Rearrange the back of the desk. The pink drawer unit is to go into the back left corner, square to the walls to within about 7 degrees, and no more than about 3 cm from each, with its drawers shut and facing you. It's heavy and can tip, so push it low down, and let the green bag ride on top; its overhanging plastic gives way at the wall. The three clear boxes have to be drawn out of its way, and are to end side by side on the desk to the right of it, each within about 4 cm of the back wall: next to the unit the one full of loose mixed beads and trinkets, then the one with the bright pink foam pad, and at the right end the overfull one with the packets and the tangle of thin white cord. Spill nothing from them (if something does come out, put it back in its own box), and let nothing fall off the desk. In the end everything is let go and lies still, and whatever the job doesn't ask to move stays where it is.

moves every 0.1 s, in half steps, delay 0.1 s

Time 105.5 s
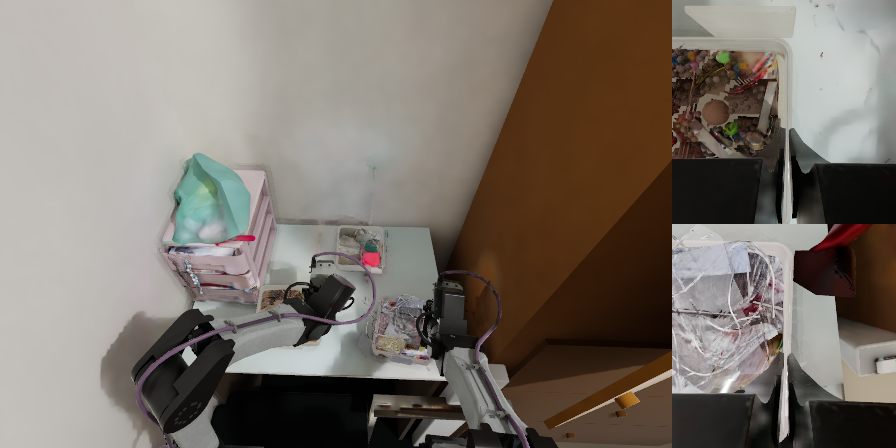C549 R561704347518577561597497474003 L489705365499570571600502500003

R538460601517498497498 L515502561496508495498
R534460607517496497498 L515504561495510497498
R533462602516496498498 L516504554495510497498
R529462607517494500498 L517502560496510495498
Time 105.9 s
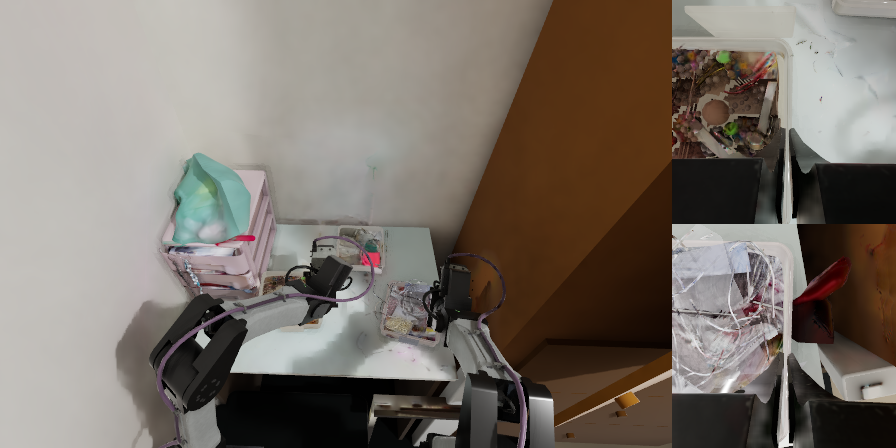C549 R566703359520577561596497472003 L489705376499570571600502500003

R528464608517492500498 L517502560496510495498
R523468602514490500498 L516504554495510497498
R520470606514490500498 L514506558495508497498
R519472607513490499498 L512508557492508497498
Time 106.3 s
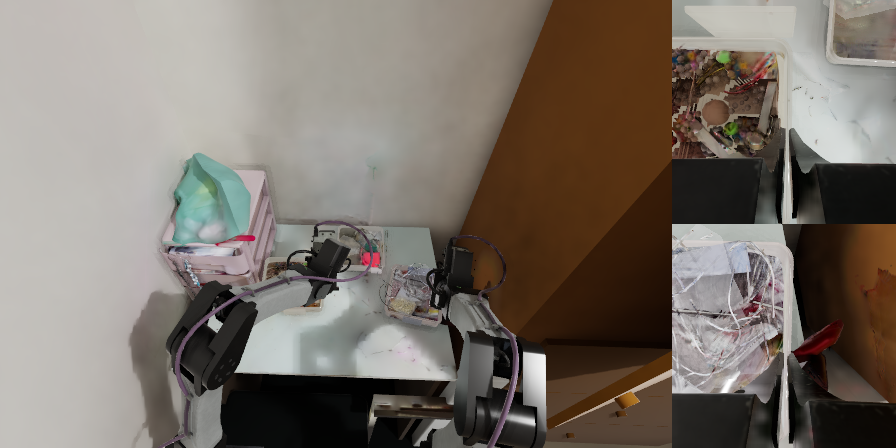C549 R569703371519576562596497474003 L490704387500569573600501500003

R518474602513490499498 L511510551492508497498
R518478599513488499498 L508514549489508498498
R518484599510484500498 L508518549488510499498
R516486593510484500498 L509518544488510499498
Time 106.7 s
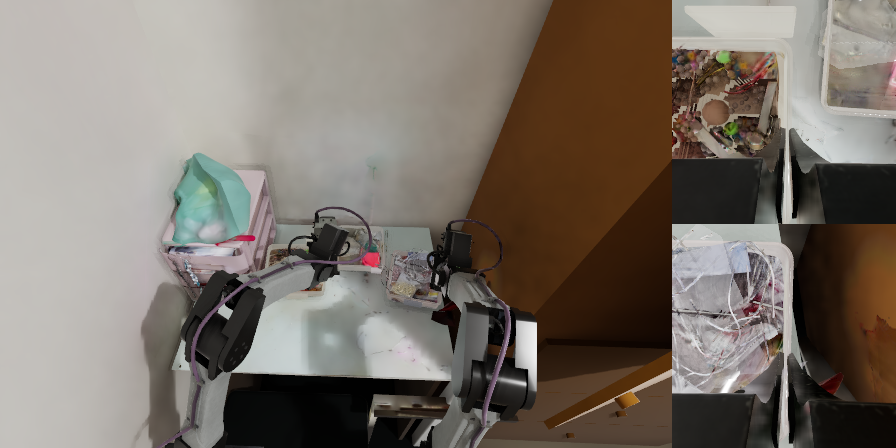C549 R571703385517575564597497477003 L491703399500568574600500500003

R515492595509480501498 L507518546488510499498
R515496592506476502498 L509518547488510499498
R512498586506476502498 L511518544488508499498
R510500584504476501498 L509520544488508499498
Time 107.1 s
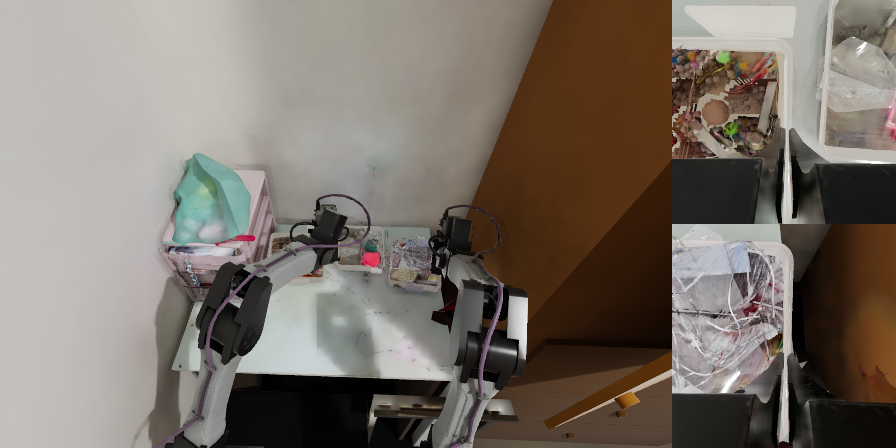C549 R574705400512573567599498485003 L491703411500567574600500500003

R506500577503478502498 L507522539487508501498
R506500574503480502498 L507522536488510499498
R505498554503484502498 L505522521487508498498
R504500541501488503498 L505526513486508500498
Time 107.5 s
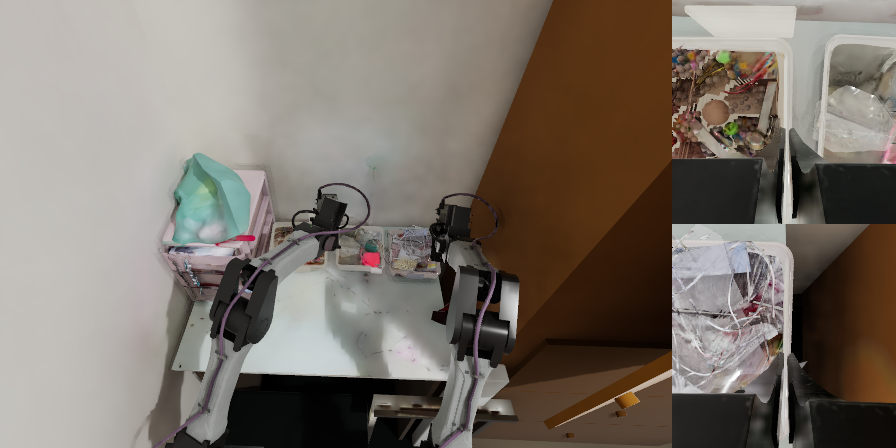C549 R574706410508573568600498490003 L491703419500567574600500500003

R503500536501490503498 L508526513487508498498
R503500538502490501498 L508528513488508499498
R502500533503490502498 L504528508488508499498
R501498527503492502498 L506528502488508499498
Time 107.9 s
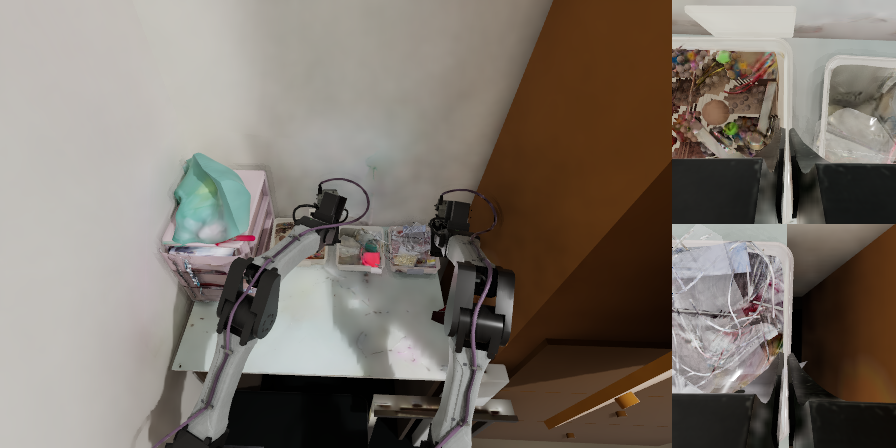C549 R575707414507573568600498492003 L492704423500568573600501499003

R499502519503492502498 L508528496489508498498
R499504516503492502498 L507532493489508498498
R499508516503492502498 L507536490489508498498
R499512516503492502498 L507540490489506498498
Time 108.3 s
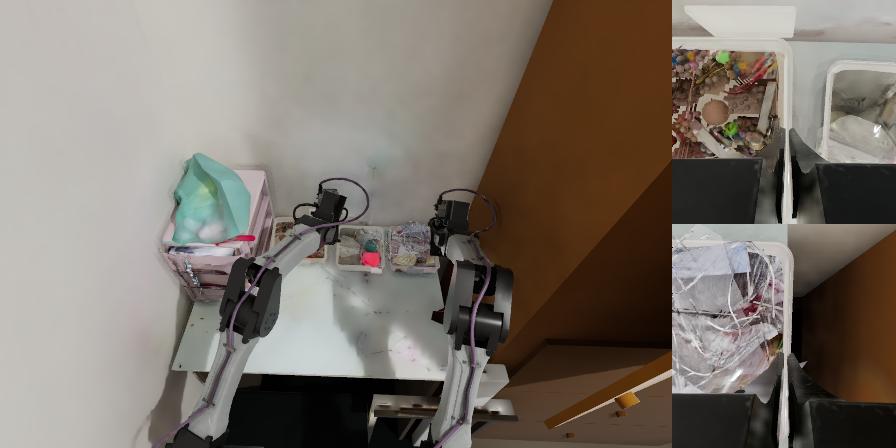C549 R575708414507573568600498492003 L492705424500569573600501499003

R500512514503492502498 L508536491491506496498
R503510514502494501498 L508530491491506496498
R501510513502494501498 L508526491492506497498
R502508511502494501498 L507524493493506496498
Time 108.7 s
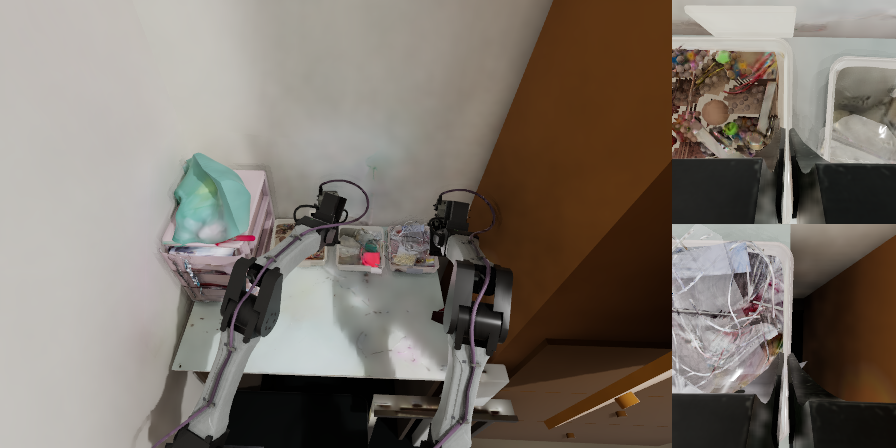C549 R575709415506573568600499493003 L492706424500569572600502499003

R502508511 L507524493493506496498
R502508511 L507524493493506496498
R503508509 L507524493492506497498
R504506505 L504520493494504498498
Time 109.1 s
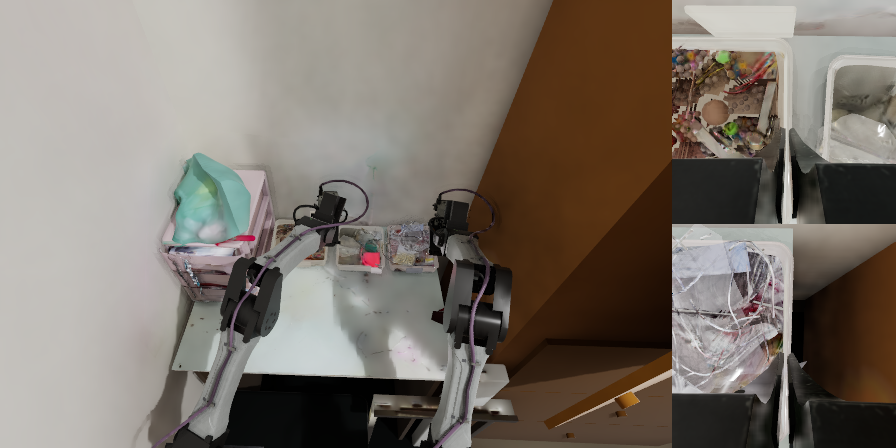C549 R574709416505572569600499495003 L492707424502570571600500497003

R504506501 L503514492
R503506499 L501504496
R504506498 L501504496
R504506498 L499504497
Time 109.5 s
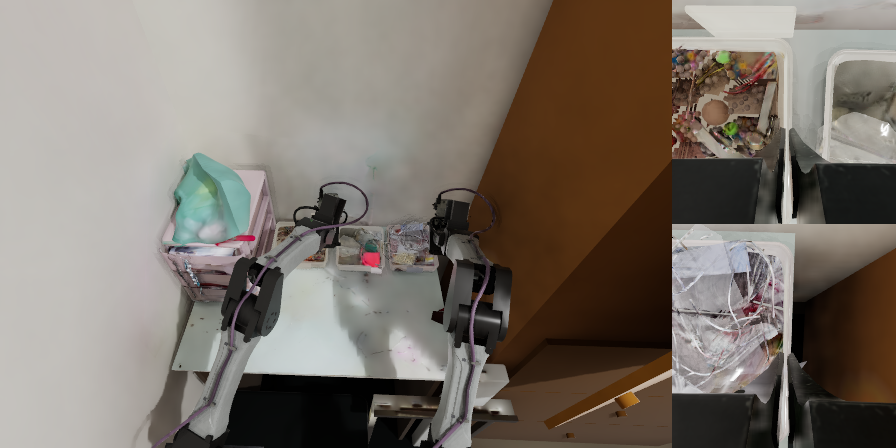C549 R574709417504572569600499496003 L492709424503571571600500496003

R504506498 L499504497
R504504498 L501504496
R504504498 L501504496
R504504498 L499504497
R501504498 L499504497
R502504497 L499504497
R501504498 L499504497
R501504498 L499504497
R501504498 L499504497
R501504498 L499504497
R501504498 L499504497
R501504498 L499504497
R501504498 L499502497
R501504498 L499504497
R501504498500502500518 L499504497500500500514
R501504498500500500518 L499502497500500500514
R499502497500500500514 L499502497498500499512
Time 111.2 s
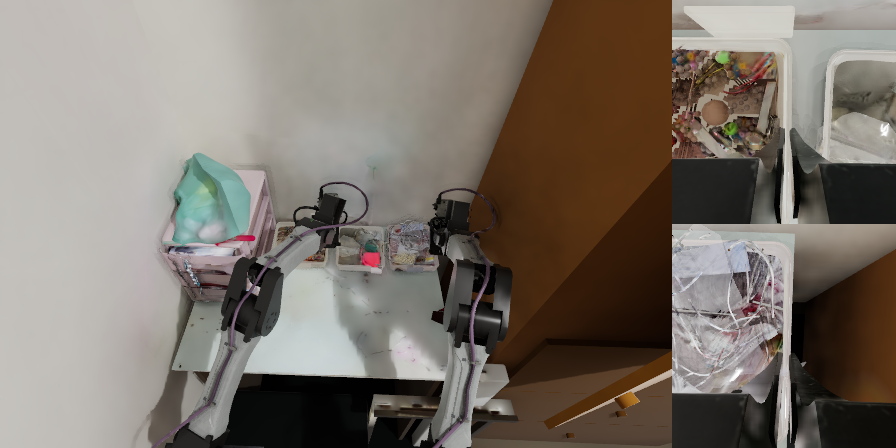C549 R575710417504572569600499496019 L492711422502572569600501496015

R494492498 L501486506
R492494497 L503480509
R492494497 L502480511
R494494498 L502480511
R494494498 L500482510
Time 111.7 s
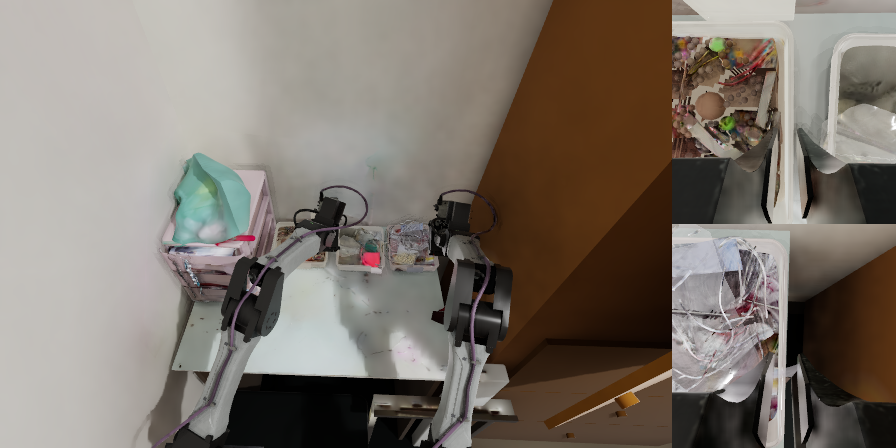C549 R575710417504572569600499495020 L492711422503573569600500495016

R495476497 L502466508
R497458498 L499456504
R499430497 L502430504
R499402497 L503416499
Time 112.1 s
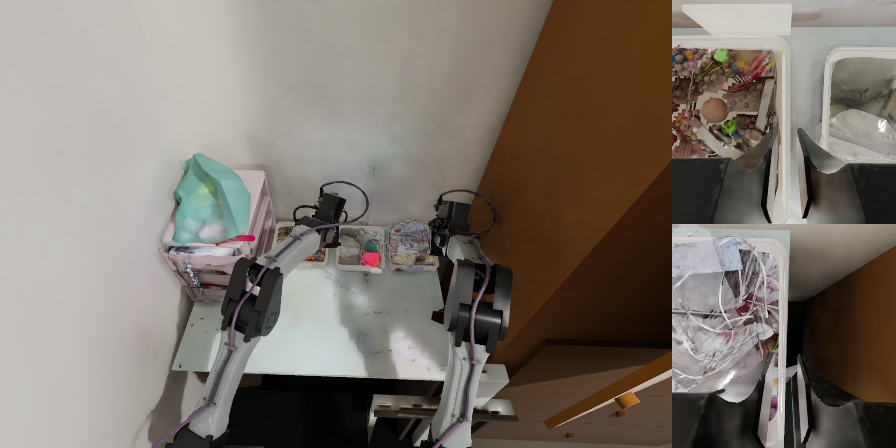C549 R575710416504573568600499495020 L493706424504571570600499495016

R499376477 L503410485
R498356457 L501414470
R492356437511500498506 L500436440493500503500
R487372423511500498506 L497434418
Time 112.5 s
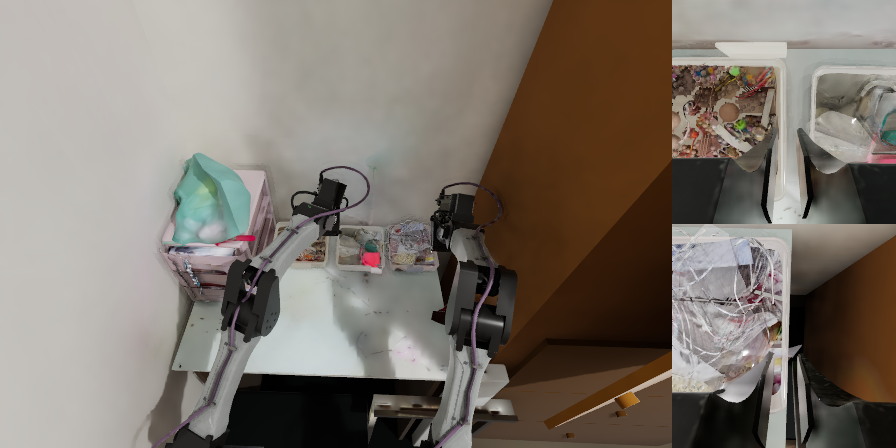C549 R574697412504573568600499495021 L493696423503572569600500495016

R487400419510500500500 L500420408
R492432441507500500500 L508420431507498497500
R492436441510500500507 L507426437514496497510
R490430440513500499507 L494440433516494498510
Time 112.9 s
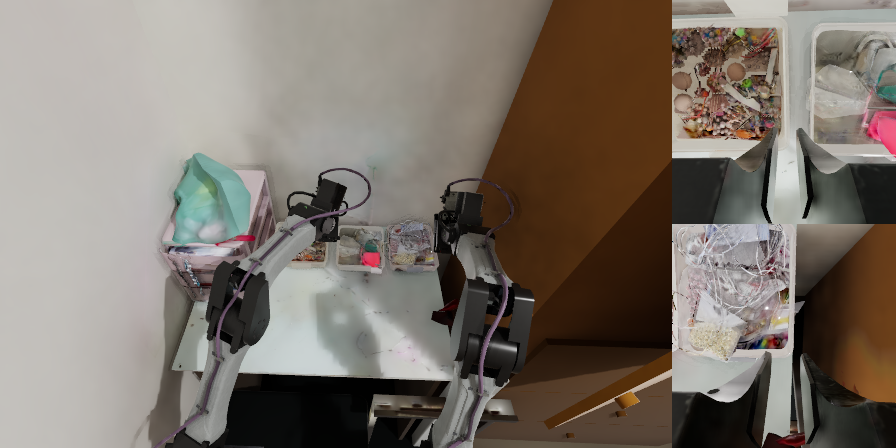C549 R572689399504572569600499495029 L492688409504574568600501493022

R487416431516500498505 L486446421517492500506
R491410456520500499500 L493438449522492496500
R493406457523500499508 L497424454529492493509
R489414449520500499508 L494424452530492491509
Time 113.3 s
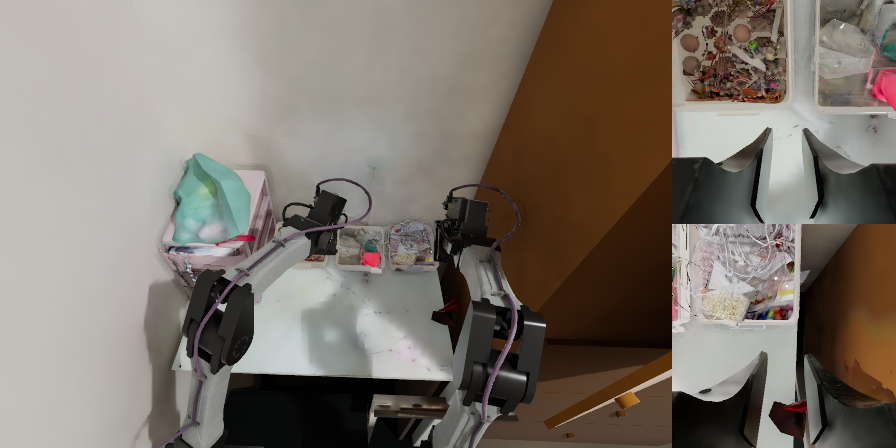C549 R570681391505569572600498495035 L491684399504572569600502493029

R486418435519498501505 L487430433528492495506
R488422453519498501500 L494436452525494495500
R486422449519498501507 L495434453526492494510
R483428443516498501507 L490438447526492494510
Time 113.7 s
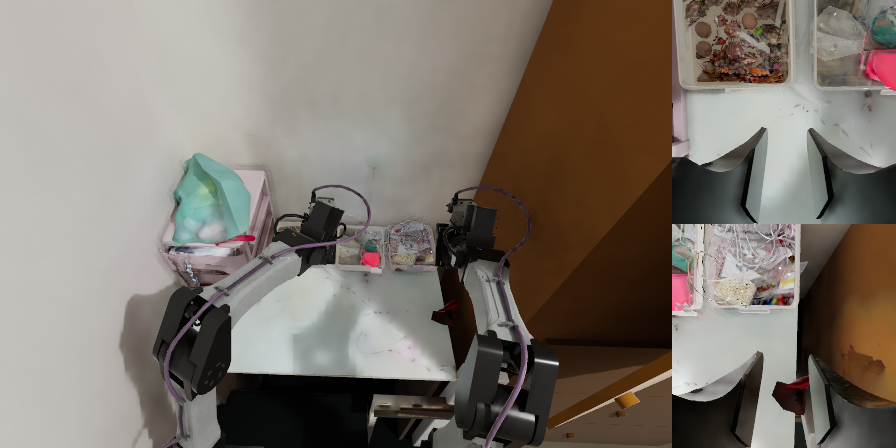C549 R569672382506564577600498495043 L489678388504566575600502493041

R479428428515498503505 L483442428525492495506
R483434443513498502500 L488444446523492494500
R483432440513498502508 L489438449524492492509
R481440436512498503508 L484444446523490494509
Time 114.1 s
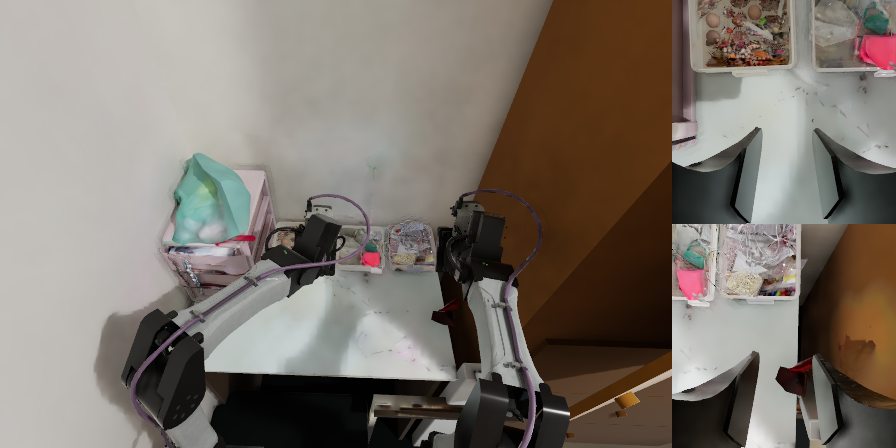C549 R567664374506559581600497495051 L487672378505561579600502492049

R477444427509498504505 L480452433521490495506
R481446436509498504500 L483452443521492495500
R482450444509500504506 L483456454518490495508
R484464453507500504506 L481466460517490497508
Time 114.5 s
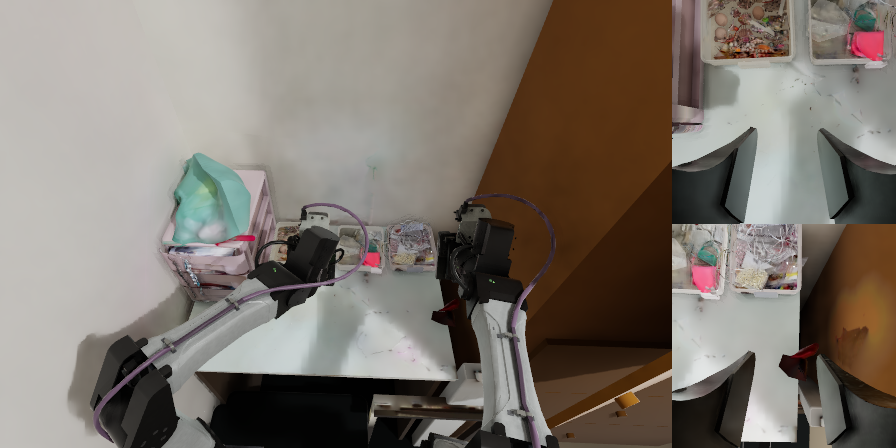C549 R565657366506555583600496495055 L486667370506556582600501492055

R484472456504500505500 L481476463514490497505
R485470461504500505500 L482480466511492498500
R488472465506500506500 L483480472511492498500
R488472468506500506500 L484482474509492497500
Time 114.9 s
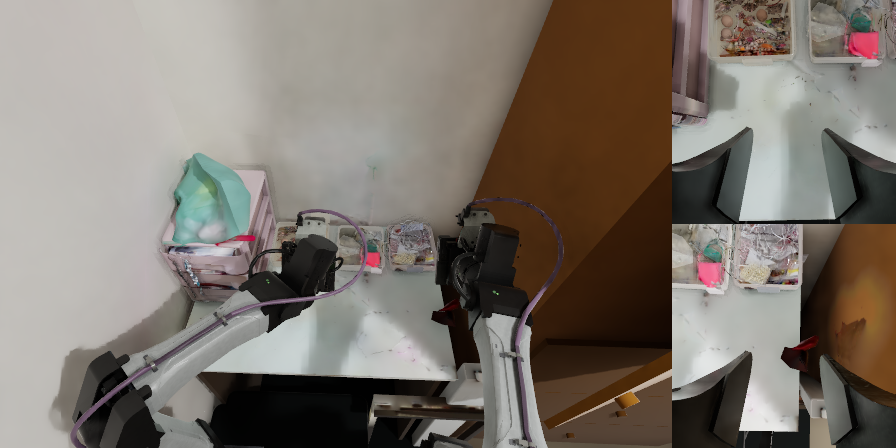C549 R564655362506554584600497495059 L486664365506553585600501493060

R489474471506498506500 L485486473508492498500
R489474473506498506500 L484486474508492498500
R489474473507498504500 L483488472508492498500
R488474475507498504500 L481490475506492499500
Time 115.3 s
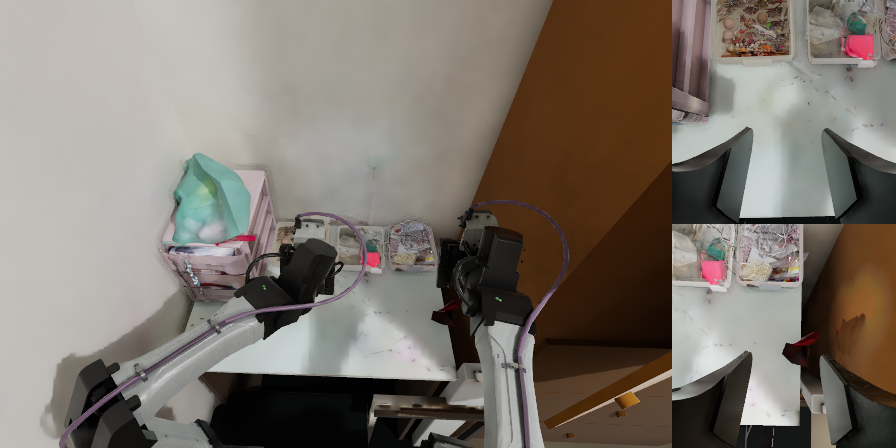C549 R563653359506554584600497495059 L486662363506551586600500493060

R489478481505498503500 L482492480506492499500
R490482483504500505500 L483496486504492501500
R492484487 L485498487504492501500
R492482487 L485498487504494501500
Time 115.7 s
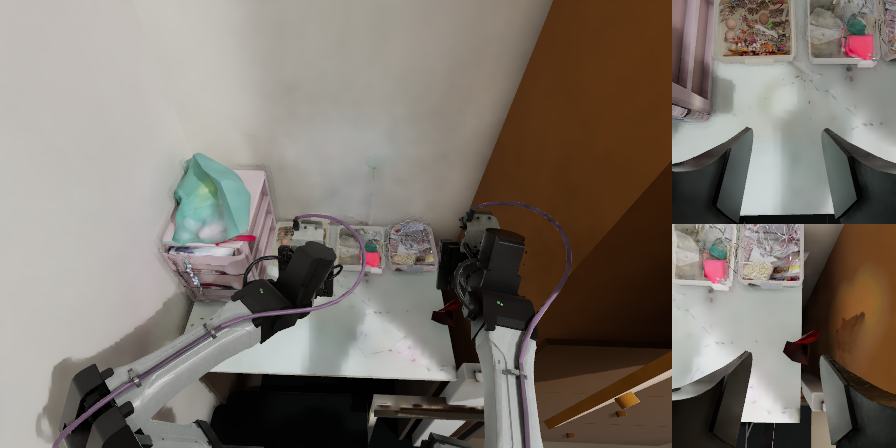C549 R563653358506554584600497495059 L485662362505550586600500493060

R492482490505500503500 L486498488503494499500
R492482490505498503500 L490496490503494499500
R494484494 L493496496
R497490498 L495500497
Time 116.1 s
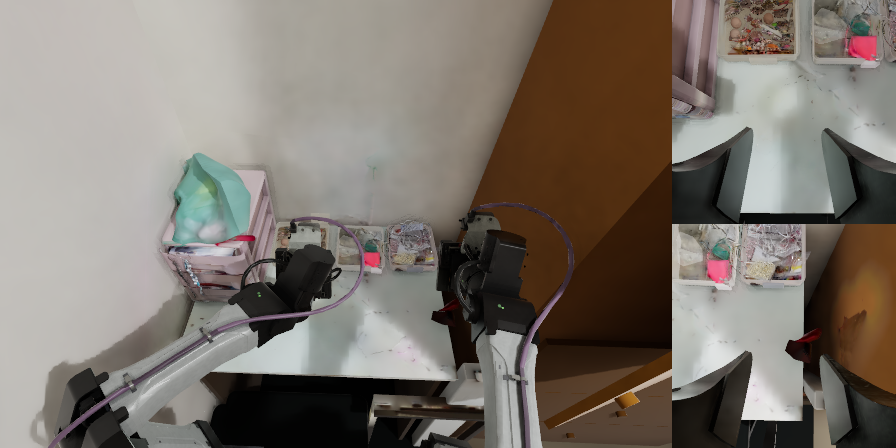C549 R562651356505552585600499495059 L484661361504549587600500496060

R500494500 L497502498
R501494503
R502494501
R502494504
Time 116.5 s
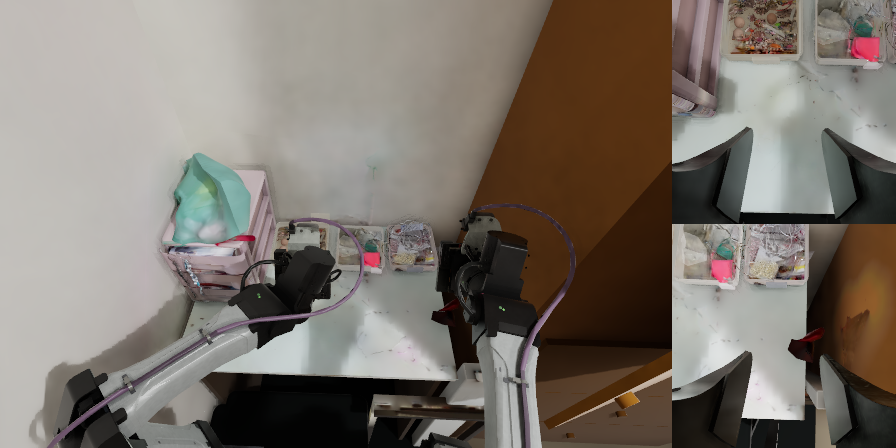C549 R562651356504553585600500496059 L483661360503549587600500497060

R502494504
R501494503
R501494503
R501494503
R501496503
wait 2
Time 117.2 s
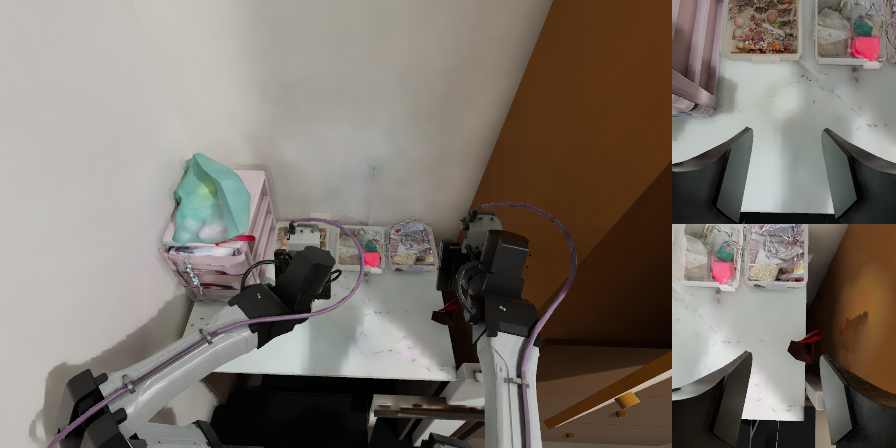C549 R562650356504552585600499496059 L483661360503549587600500497060

hold
hold
hold
hold
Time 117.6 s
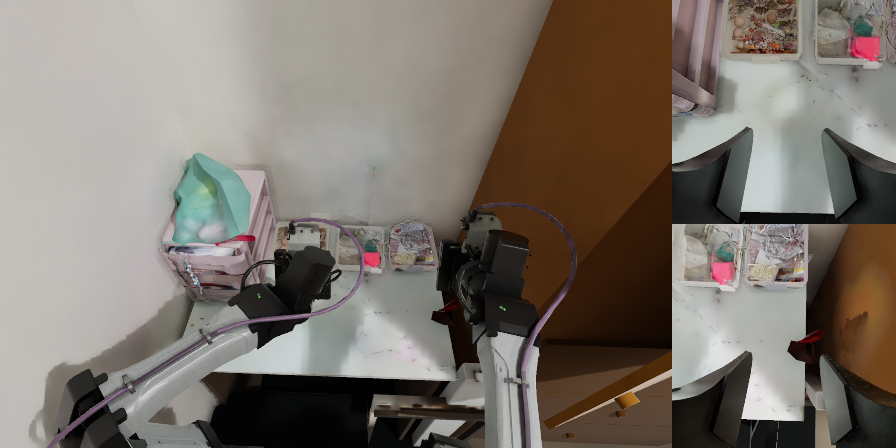C549 R562650356504552585600499496059 L483661360503549587600500497060

hold
hold
hold
hold
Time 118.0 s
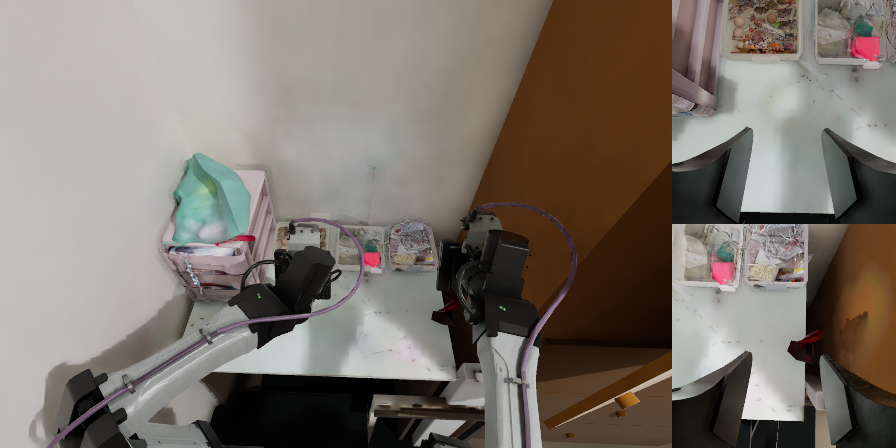C549 R562650356504552585600499496059 L483661360503549587600500497060

hold
hold
hold
hold
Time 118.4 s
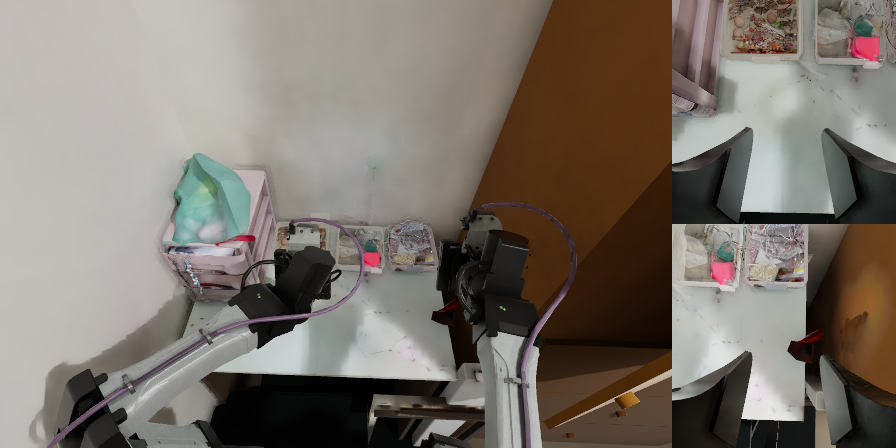C549 R562650356504552585600499496059 L483661360503549587600500497060

done
